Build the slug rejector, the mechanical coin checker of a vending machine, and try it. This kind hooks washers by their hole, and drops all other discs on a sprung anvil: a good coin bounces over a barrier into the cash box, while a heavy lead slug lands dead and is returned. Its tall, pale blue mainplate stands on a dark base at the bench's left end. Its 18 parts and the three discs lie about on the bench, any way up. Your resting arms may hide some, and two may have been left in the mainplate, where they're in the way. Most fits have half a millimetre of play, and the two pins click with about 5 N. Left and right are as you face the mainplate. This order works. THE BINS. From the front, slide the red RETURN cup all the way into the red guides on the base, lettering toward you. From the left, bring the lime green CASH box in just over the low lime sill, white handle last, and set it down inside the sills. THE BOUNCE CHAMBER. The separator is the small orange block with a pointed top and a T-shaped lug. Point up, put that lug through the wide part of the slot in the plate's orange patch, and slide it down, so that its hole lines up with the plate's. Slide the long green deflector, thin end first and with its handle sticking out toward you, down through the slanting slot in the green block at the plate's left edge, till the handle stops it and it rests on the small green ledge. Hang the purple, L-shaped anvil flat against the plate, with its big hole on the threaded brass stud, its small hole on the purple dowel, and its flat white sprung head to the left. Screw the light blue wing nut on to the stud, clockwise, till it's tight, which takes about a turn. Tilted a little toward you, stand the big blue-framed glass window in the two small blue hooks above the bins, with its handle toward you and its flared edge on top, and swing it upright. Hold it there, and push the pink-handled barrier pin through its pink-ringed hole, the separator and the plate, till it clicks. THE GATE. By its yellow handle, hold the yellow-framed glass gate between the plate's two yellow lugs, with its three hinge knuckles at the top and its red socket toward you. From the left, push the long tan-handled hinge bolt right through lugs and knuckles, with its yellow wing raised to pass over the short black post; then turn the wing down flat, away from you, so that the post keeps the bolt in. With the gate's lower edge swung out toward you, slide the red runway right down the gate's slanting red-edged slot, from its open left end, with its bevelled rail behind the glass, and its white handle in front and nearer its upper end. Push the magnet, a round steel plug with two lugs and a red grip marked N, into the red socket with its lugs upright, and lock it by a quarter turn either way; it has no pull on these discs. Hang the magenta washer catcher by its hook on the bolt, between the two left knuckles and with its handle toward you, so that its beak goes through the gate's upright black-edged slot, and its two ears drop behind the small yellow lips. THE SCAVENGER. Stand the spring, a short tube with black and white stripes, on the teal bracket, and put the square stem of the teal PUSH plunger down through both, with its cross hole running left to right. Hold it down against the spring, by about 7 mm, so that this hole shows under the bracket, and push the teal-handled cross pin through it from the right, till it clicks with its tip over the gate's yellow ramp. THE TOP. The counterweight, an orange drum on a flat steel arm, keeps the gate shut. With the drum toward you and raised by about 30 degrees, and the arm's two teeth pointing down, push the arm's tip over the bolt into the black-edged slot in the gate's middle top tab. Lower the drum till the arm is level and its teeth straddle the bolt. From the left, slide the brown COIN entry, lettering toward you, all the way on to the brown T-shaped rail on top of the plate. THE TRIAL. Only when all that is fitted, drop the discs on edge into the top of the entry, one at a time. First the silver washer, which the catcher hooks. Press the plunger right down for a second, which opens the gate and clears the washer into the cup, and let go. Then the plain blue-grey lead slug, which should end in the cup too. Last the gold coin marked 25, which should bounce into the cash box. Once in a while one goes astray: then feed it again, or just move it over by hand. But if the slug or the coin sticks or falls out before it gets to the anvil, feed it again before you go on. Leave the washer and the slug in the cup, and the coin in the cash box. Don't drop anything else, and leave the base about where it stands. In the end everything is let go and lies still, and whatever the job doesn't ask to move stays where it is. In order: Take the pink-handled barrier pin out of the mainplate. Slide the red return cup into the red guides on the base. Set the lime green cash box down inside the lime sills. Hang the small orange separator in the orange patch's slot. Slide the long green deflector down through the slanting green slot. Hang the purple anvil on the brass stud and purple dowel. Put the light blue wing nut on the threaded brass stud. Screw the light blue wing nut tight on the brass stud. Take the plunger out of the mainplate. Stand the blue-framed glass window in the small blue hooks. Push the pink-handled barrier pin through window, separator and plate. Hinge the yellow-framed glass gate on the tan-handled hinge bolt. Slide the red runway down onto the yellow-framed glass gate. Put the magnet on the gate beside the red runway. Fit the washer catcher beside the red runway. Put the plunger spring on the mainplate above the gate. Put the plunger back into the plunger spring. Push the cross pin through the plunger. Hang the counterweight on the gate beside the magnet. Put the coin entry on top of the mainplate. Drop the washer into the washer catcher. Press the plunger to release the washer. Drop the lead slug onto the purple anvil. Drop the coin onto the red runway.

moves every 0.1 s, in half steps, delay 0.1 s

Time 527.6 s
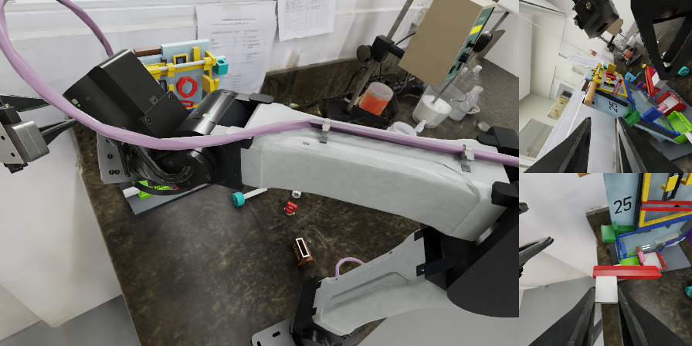C548 R466586330452566558586521547023 L447578334571501570534587464028

R446458534492474512490 L495544496487502490500
R447468533495478511490 L497536496488500492500
R449472529497482512490 L497532496488500492500
R451478525499484513490 L497534496488500492500
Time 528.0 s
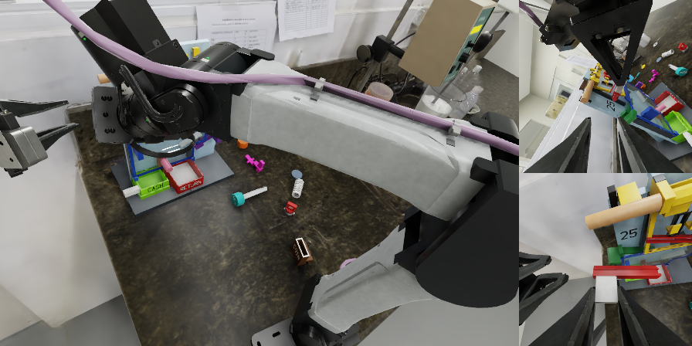C548 R462582338449567554583524550023 L447580334572501570535586463028

R455482521500486513490 L497534496488500492500
R458484518501488512490 L496534498488500492500
R459482516502488514490 L496530498487500494500
R457478515502488514490 L498518499493500497500
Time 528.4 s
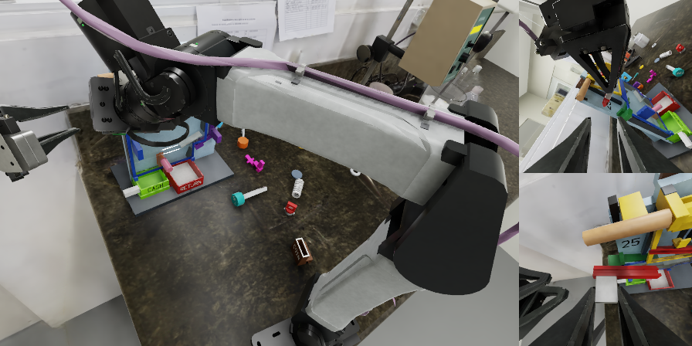C548 R460583341449568553583524550023 L447583334572502569536584460028

R459480516502490514490 L500508500
R459482516502490514490 L500506500
R460486514502490514490
R463484513502490514490
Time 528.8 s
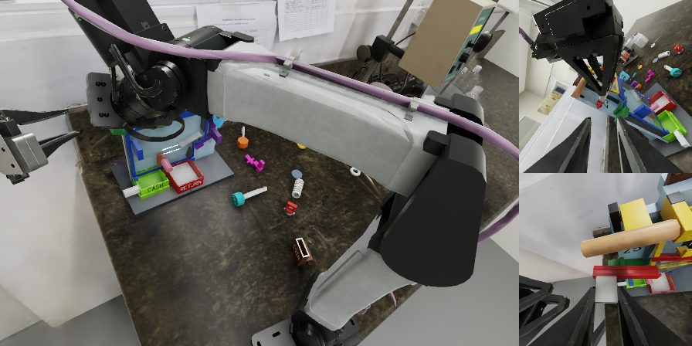C548 R458584343450569552584524549023 L447583334572502569537584460028

R463478509504490515490
R464474505504490515490
R467474504506490516490
R468474503504490515490
